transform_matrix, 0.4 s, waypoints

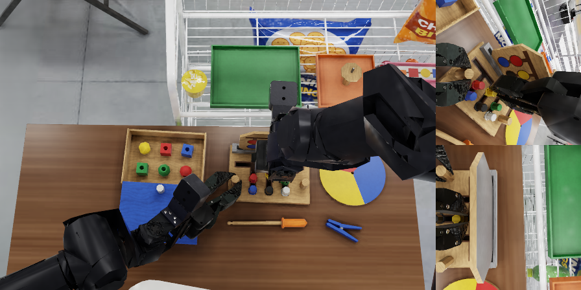R 423 -125 46, 11 -1 -99, -6 -100 0, 13. L 398 -50 49, 56 -62 -55, -74 -67 1, 16. Camera 148 -12 1070, 31 0 -95, -2 -100 0
right matrix: 0.992 -0.062 0.114 0.423 -0.061 -0.998 -0.009 -0.125 0.114 0.002 -0.993 0.046; gripper: 0.013
left matrix: 0.372 -0.740 0.560 0.398 -0.401 -0.673 -0.622 -0.050 0.837 0.007 -0.547 0.049; gripper: 0.016

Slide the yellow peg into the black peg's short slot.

right matrix: 0.992 -0.056 0.112 0.411 -0.054 -0.998 -0.013 -0.123 0.112 0.007 -0.994 0.046; gripper: 0.003
left matrix: 0.381 -0.733 0.563 0.398 -0.412 -0.680 -0.607 -0.043 0.828 -0.001 -0.561 0.042; gripper: 0.000
